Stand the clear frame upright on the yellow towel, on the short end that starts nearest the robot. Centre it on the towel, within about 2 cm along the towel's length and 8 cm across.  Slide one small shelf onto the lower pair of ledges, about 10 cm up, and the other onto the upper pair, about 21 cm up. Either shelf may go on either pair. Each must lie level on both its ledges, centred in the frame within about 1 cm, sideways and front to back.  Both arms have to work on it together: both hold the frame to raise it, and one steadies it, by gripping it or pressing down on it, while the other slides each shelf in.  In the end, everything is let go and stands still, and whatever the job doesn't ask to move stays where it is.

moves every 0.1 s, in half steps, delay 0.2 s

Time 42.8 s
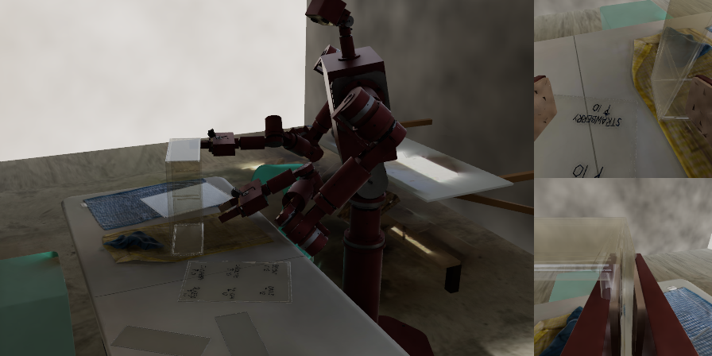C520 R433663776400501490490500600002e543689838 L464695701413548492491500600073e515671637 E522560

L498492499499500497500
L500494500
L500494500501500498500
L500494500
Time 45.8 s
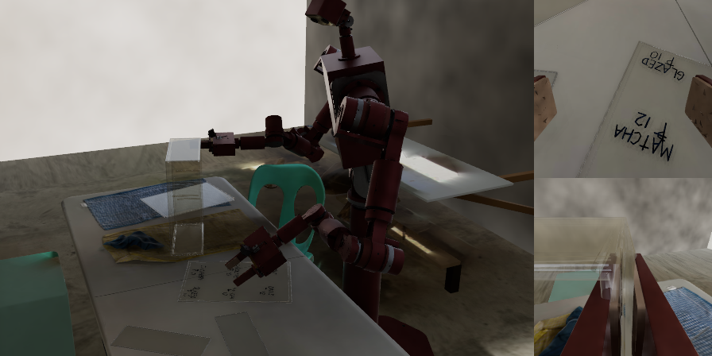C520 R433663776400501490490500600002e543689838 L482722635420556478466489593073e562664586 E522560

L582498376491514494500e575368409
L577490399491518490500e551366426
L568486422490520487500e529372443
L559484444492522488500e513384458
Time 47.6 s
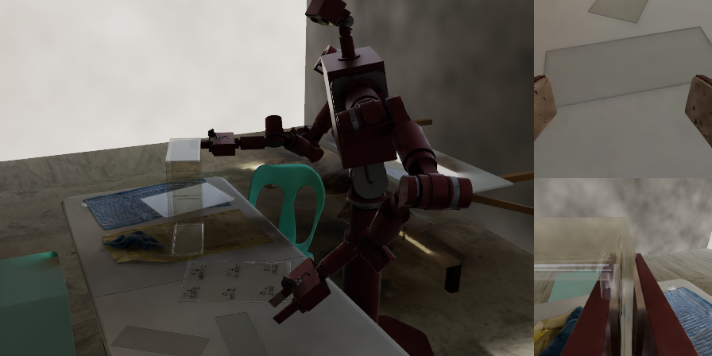C520 R433663776400501490490500600002e543689838 L503719597426565484484506599073e578623562 E522560

L450516448488482493500e496542509
L450518452491482490500e493546512
L450520458496482490500e490548513
L451522465499484487500e487548516
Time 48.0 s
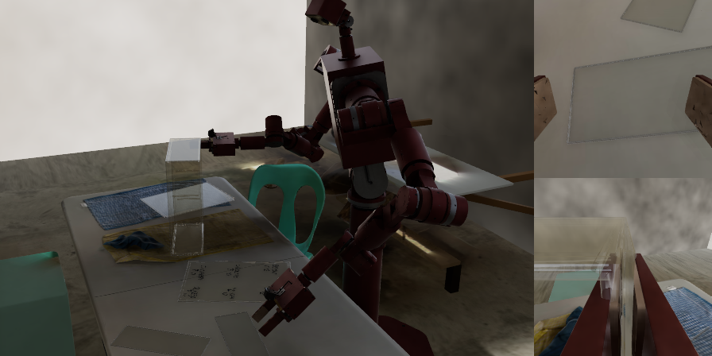C520 R433663776400501490490500600002e543689838 L493723587432567470474516595073e578631564 E522560

L453522477504486484500e483550517
L457524489509486484500e480548518
L458522503512490486500e475548520
L457520517517494485500e475544520
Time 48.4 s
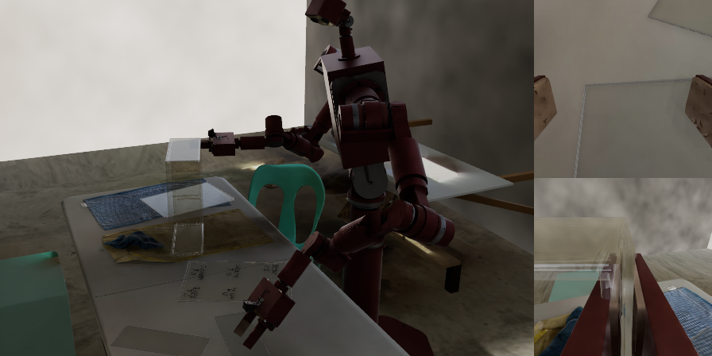C520 R433663776400501490490500600002e543689838 L484728581444575464467519592073e574641567 E522560

L458518529519498486500e472542521
L459514537520500488500e473536519
L462508541521502491500e474532517
L466504542520504493500e476526516
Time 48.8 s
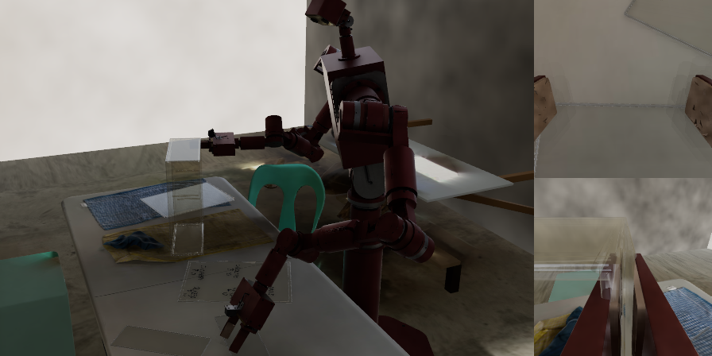C520 R433663776400501490490500600002e543689838 L475733586453584473467511594073e569650571 E522560

L472502538517504496500e480520513
L477500530512502496500e485514511
L486500518507502499500e491508507
L494498509e497502501
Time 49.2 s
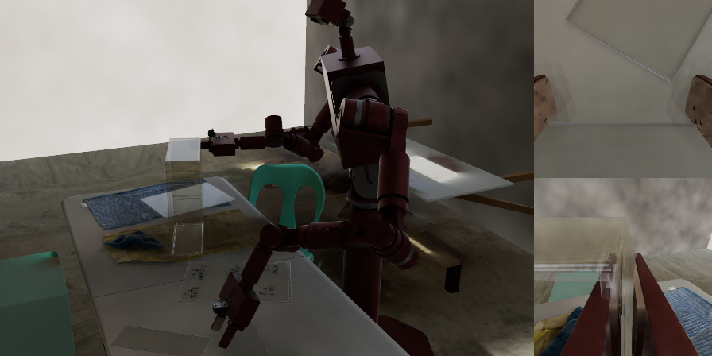C520 R433663776400501490490500600002e543689838 L469733594456589485470501595073e565654574 E522560

hold
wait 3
L501510498
L501520498
L502518501
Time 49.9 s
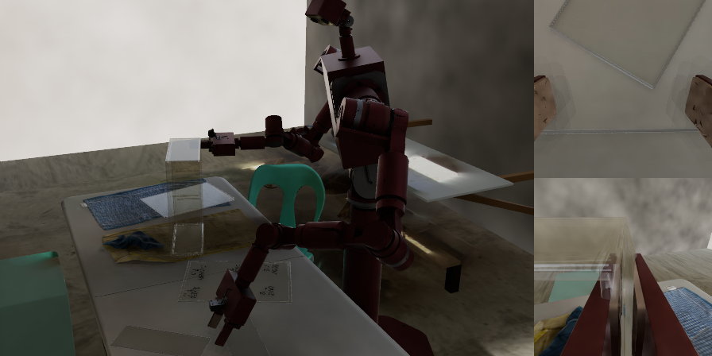C520 R433663776400501490490500600002e543689838 L468733595456588486470500595073e564655575 E522560

L502514501
L504510501
L507508503
L511506504
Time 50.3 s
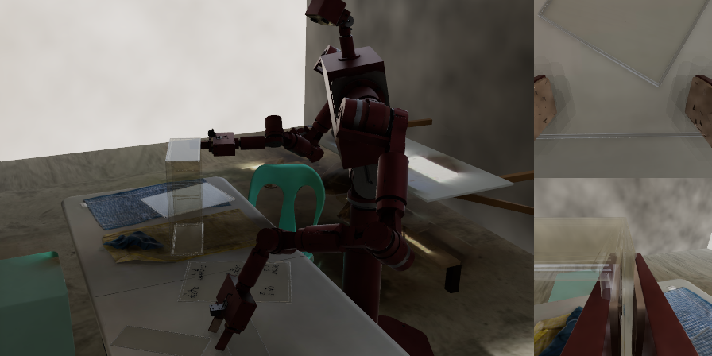C520 R433663776400501490490500600002e543689838 L469737595456589486470500595073e565656575 E522560

L514506503
L521504506
L524502510500504500500
L528502511500506500500
